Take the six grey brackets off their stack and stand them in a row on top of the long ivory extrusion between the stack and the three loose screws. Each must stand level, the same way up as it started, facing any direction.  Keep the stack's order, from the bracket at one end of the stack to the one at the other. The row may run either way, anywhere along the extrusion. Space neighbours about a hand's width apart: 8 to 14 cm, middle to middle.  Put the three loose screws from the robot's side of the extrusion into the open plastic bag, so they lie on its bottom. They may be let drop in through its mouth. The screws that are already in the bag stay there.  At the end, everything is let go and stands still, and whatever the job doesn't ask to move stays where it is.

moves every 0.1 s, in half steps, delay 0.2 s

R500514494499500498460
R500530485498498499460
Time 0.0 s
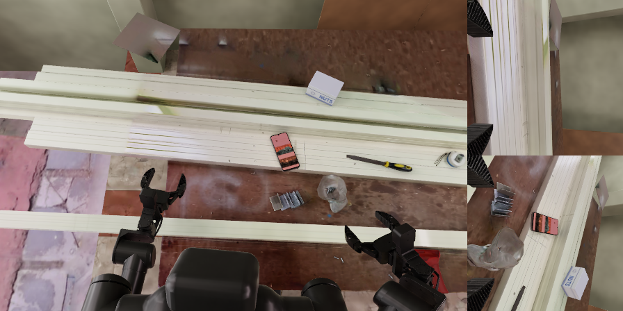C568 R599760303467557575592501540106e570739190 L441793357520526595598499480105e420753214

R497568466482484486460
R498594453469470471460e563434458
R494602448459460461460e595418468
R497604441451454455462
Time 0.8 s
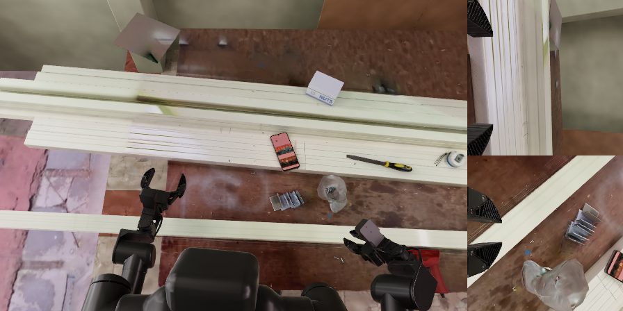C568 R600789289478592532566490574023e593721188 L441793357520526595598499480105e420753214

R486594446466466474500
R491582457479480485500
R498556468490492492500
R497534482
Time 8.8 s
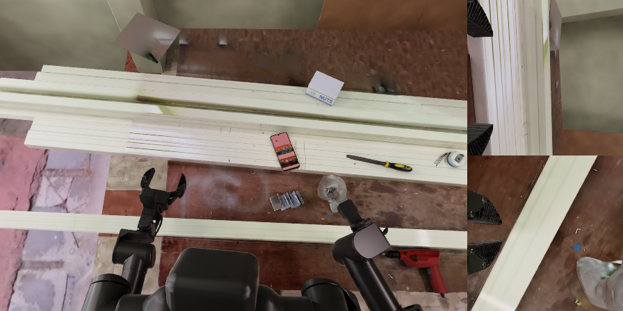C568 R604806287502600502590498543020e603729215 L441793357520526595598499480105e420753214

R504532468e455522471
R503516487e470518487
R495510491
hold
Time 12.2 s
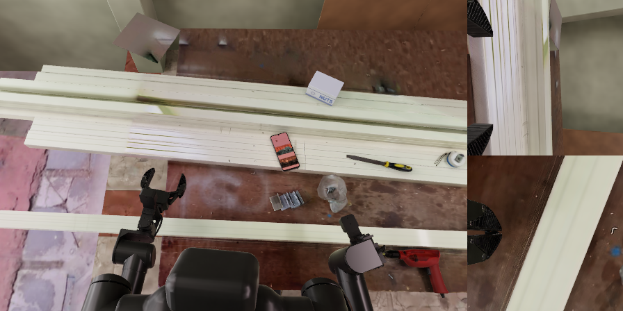C568 R603816276499600499595501532003e588739207 L441793357520526595598499480105e420753214

R489420615503446497500
R488430617501428498500
R485442614502422499500e551452575
R491452614501422498500e547446576
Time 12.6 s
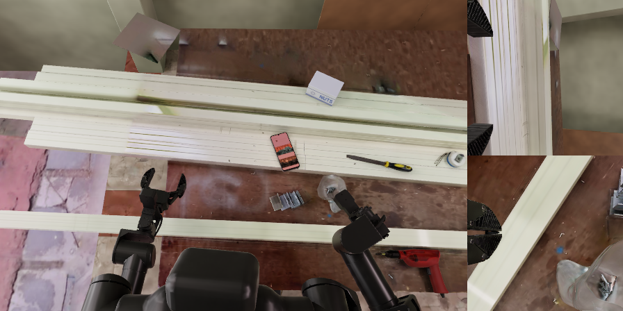C568 R600800296499600499582501558003e603731223 L441793357520526595598499480105e420753214

R494466617501424498500
R491478622501428498500
R493490607501448498500
R495498590501464498500e495484576
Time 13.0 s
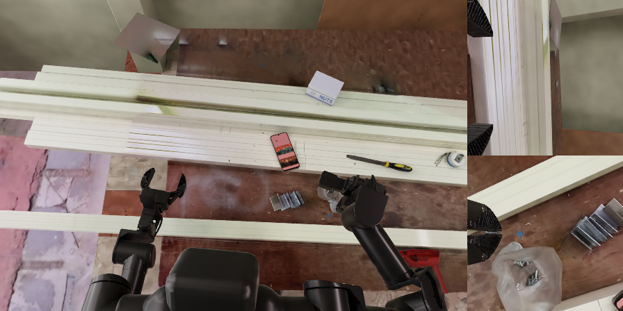C568 R596792320499600499537501593003e611723239 L441793357520526595598499480105e420753214

R493504560502482499500e497486552
R502502537
R500502516
R499502504
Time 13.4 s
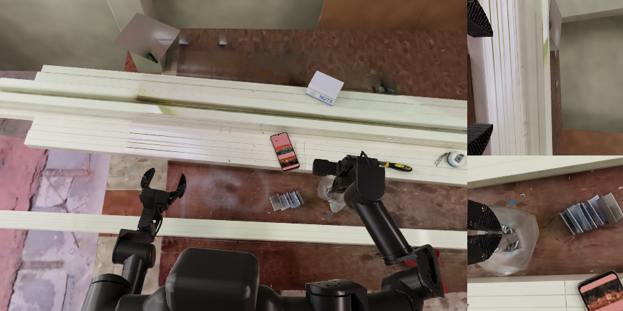C568 R595791336500600500515500599003e610721251 L441793357520526595598499480105e420753214

hold
hold
hold
R499502498498500501518
R499500498498500501518
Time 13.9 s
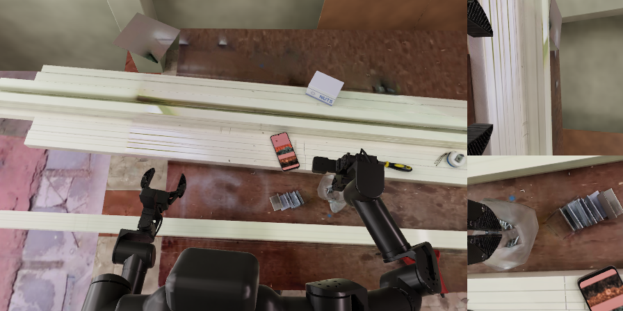C568 R595791337500600501515499599003e609722253 L441793357520526595598499480105e420753214

R498498501500498500514
R498498501500498500506
R510494485500502500500e520472490
R519488470500506500500e529462478
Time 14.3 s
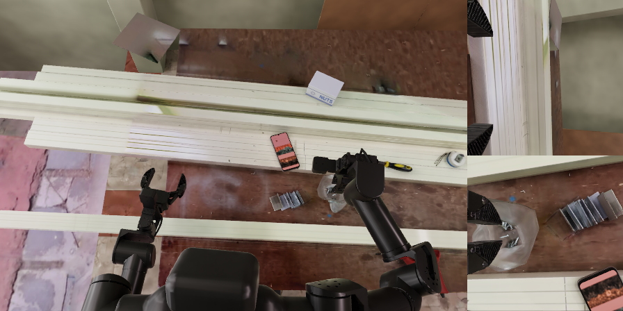C568 R595792337500600500515500599020e610721252 L441793357520526595598499480105e420753214

R549476435499518496500
R562470407499526498500
R577478395499532498500
R551494428498522499500
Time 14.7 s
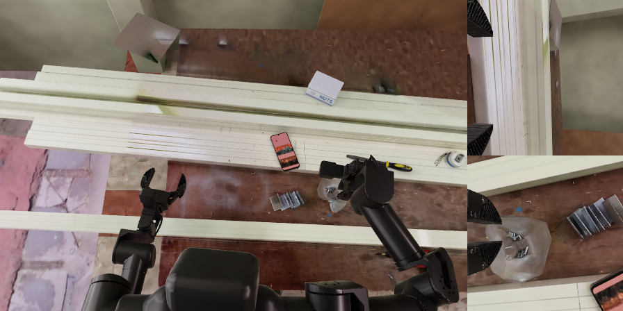C568 R599789330499600500522500598021e614715248 L441793357520526595598499480105e420753214

R550502423495524497500
R536500443498520499500
R551516418498530501500
R569528395500542500500
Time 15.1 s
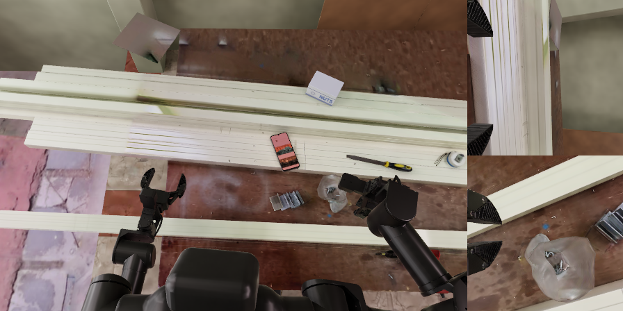C568 R612786313500600500542500591021e620704231 L441793357520526595598499480105e420753214

R580540371498544501500
R579538378498538501500
R579538378499526502500
R583540376498516501500
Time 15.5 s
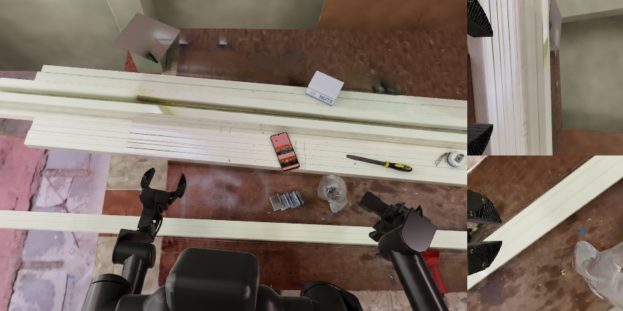C568 R626792292500600500564499577021e614710212 L441793357520526595598499480105e420753214

R581556383498510499500
R573572394
R549580421
R533582444
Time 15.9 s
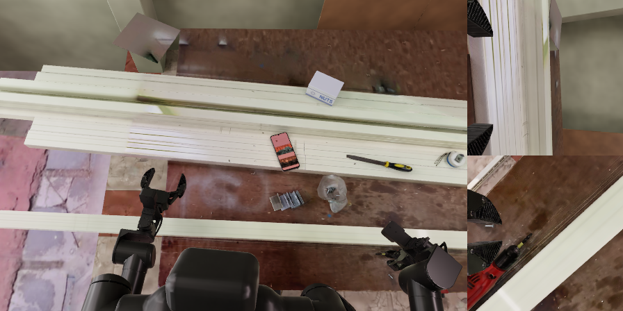C568 R642802270500600500571499571021e606713197 L441793357520526595598499480105e420753214

R512562474
R504540484e504504507
R499518498e505498505
R501504498
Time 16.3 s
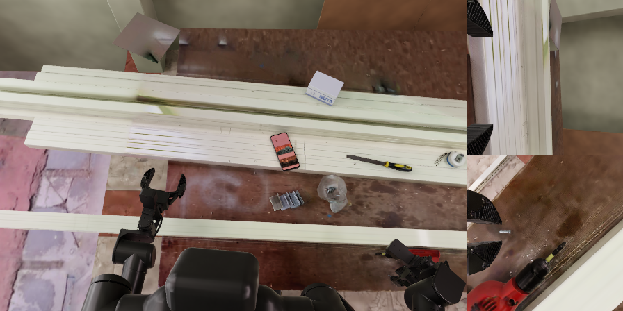C568 R648815260500600499572500570021e604715196 L441793357520526595598499480105e420753214

hold
hold
R499508498
R498514499
R496522501
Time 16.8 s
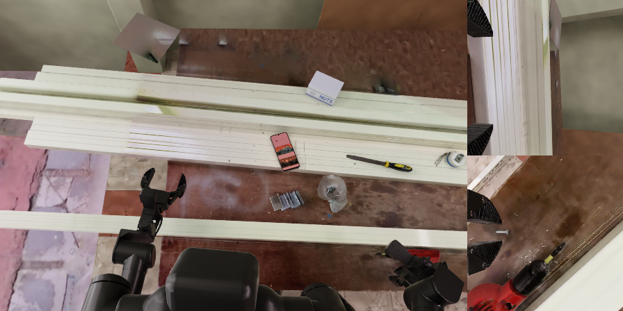C568 R648818260500600500572500569021e604715197 L441793357520526595598499480105e420753214

R497524505
R499522502
R499516502
R501510502
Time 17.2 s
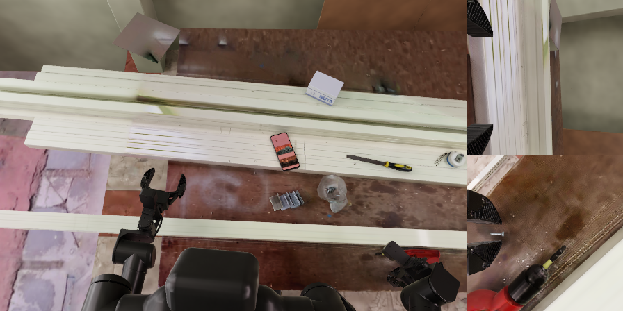C568 R647822259500600499572500569021e604716198 L441793357520526595598499480105e420753214

R501506504
R501502504
hold
hold
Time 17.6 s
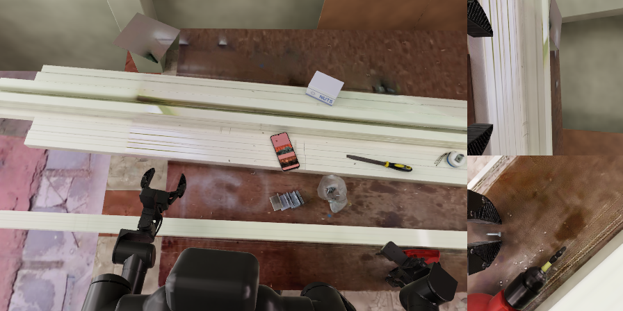C568 R647824259500600499572501569021e604717199 L441793357520526595598499480105e420753214

hold
R501500502502500499494
R501502502502500499494
R500502500501500502489
R500502500500500500491
R500500500500500500492
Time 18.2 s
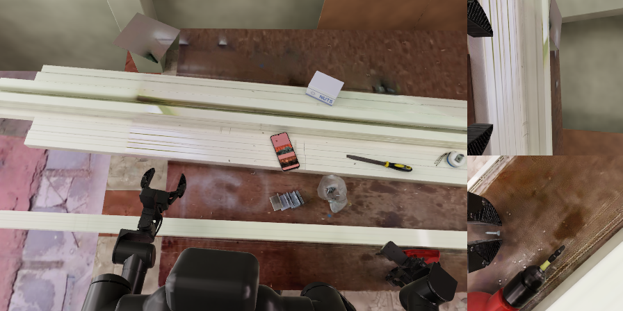C568 R647824260500600500572500570016e604718199 L441793357520526595598499480105e420753214

R498500501500500500494
R500500500500500500495
hold
hold
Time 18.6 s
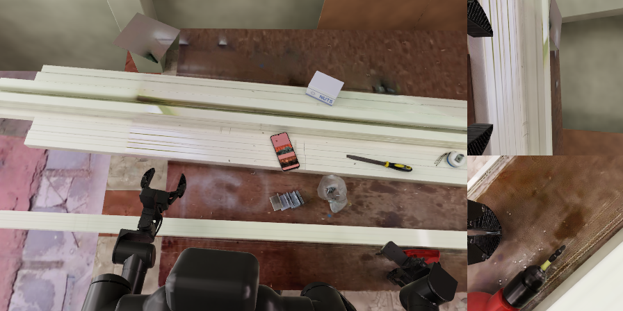C568 R647824260500600500572500569003e604718199 L441793357520526595598499480105e420753214

hold
R498488501500500500504
R499476502
R494442510
R488414518
R470404551
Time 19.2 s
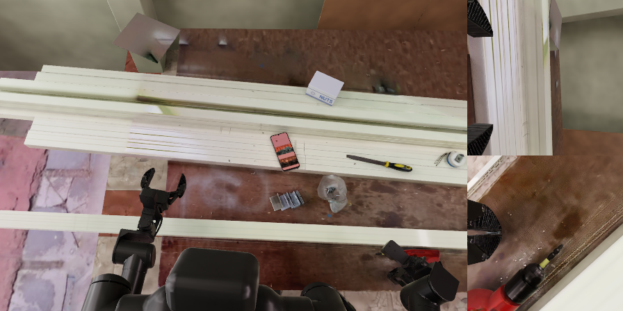C568 R647820260500600500572501570003e604716198 L441793357520526595598499480105e420753214

R454408574
R437428599
R430448612
R423458616
